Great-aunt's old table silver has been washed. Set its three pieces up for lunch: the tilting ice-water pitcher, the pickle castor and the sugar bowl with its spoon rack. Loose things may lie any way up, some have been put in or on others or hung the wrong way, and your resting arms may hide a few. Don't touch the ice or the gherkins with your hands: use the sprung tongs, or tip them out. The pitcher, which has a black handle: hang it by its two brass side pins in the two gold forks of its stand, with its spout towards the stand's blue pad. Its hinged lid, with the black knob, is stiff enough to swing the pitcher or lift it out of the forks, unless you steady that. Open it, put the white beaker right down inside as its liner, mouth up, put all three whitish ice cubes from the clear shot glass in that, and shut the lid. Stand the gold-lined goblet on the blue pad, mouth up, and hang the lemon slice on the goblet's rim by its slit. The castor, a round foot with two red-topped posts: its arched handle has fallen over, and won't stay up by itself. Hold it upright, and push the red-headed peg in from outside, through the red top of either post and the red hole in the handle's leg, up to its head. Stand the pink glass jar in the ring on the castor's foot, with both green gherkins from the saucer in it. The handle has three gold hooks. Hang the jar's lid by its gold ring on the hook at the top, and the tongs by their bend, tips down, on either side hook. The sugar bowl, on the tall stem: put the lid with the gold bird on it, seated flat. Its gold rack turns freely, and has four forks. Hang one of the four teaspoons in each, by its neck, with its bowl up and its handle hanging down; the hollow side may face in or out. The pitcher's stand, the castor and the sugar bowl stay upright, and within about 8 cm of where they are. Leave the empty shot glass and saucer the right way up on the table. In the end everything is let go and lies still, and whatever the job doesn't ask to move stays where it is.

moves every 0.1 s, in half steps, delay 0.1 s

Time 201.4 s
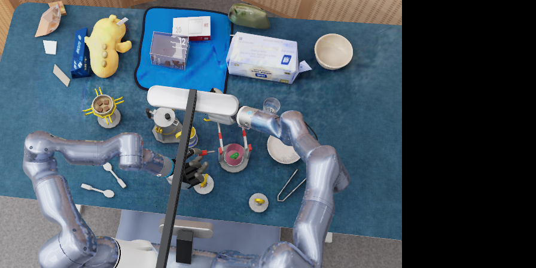C571 R517858404533580550406533510017e570773323 L496851359542523588502597474013e403773338

hold
R501476496506500501490
R501452492512500502490
R504436485514500502490
R503430477516500502490
R503442479514502502490
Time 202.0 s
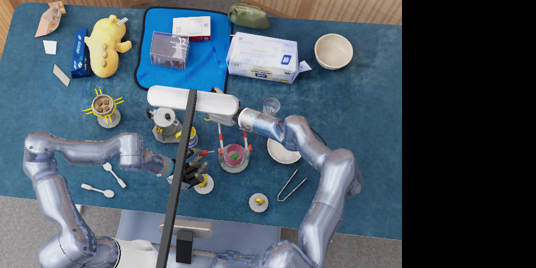C571 R517848401532576557406531512016e577771319 L496851359542523588502597474013e403773338

R505448473514502502490
R503442463516500502490
R504450465512500502490
R503456461512500502490
R504454453516500502490
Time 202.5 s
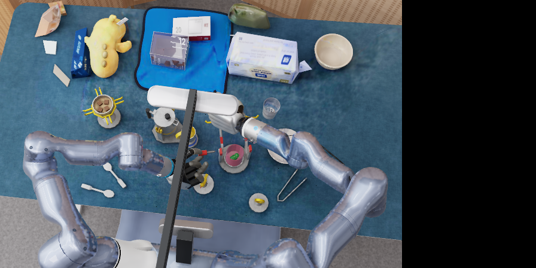C571 R518834392531567567405528516016e590772306 L496851359542523588502597474013e403773338

R503464461512500502490
R505472459512502502490
R506468451514502502490
R505472447514500502490
R504478449512500502490
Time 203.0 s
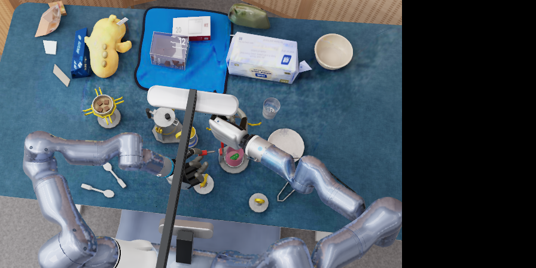C571 R519825380530558576405524520016e596778290 L496851359542523588502597474013e403773338

R504484453510500503490
R505488457510500503490
R503492461508500503490
R503496463508502501490
R501498478
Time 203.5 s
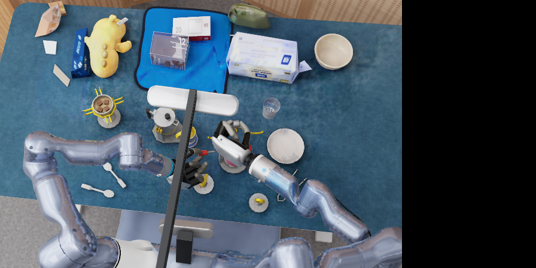C571 R521822371530552580405521522016e598784277 L496851359542523588502597474013e403773338

R502500482502500502490
R501500480504500501490
R500502482
R500502484502500502490 L502500502500504498492
R500502484 L506500501500508498492
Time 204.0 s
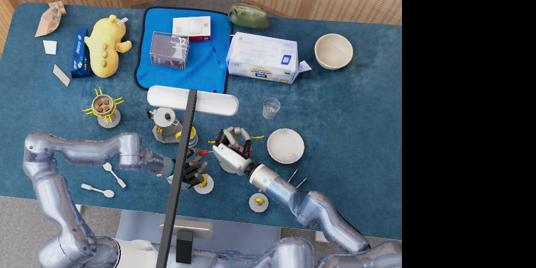C571 R521822366530549582405520523016e597786270 L496851358543522587502597474013e403772338

R500502484502500502490 L504500503500506500492
R499502490 L504500501
R499504490502500500490
R500506488
R500506486502500502490
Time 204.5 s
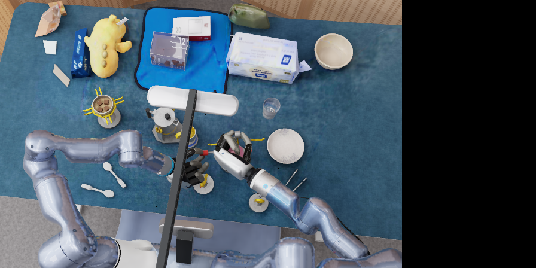C571 R521822363530547583405519523016e597787266 L497851359546523586501597474013e404772339

R501506492
R499506496
R500506498
R502506498
R502506498
R502506498
